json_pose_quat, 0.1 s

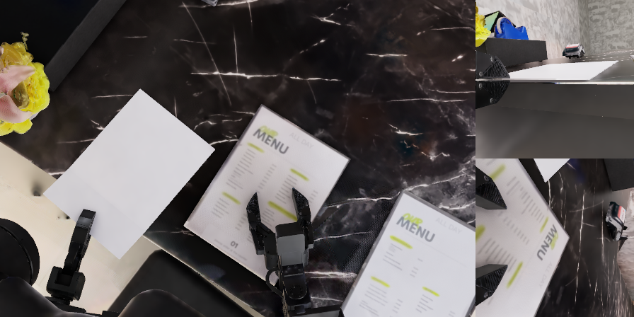R 359 60 18, 60 60 -53, 70 -71 0, 70. L 95 329 10, 88 43 -18, -21 1 -98, 2. Camera 173 10 1172, 17 13 -98, 61 -79 0
{"right": {"position": [0.359, 0.060, 0.018], "rotation": [0.184, -0.809, -0.333, -0.448], "gripper": 0.070}, "left": {"position": [0.095, 0.329, 0.010], "rotation": [0.557, -0.631, 0.440, -0.312], "gripper": 0.002}}

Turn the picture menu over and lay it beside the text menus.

{"right": {"position": [0.355, 0.055, 0.026], "rotation": [0.184, -0.809, -0.343, -0.441]}, "left": {"position": [0.097, 0.327, 0.036], "rotation": [0.568, -0.627, 0.418, -0.332], "gripper": 0.000}}
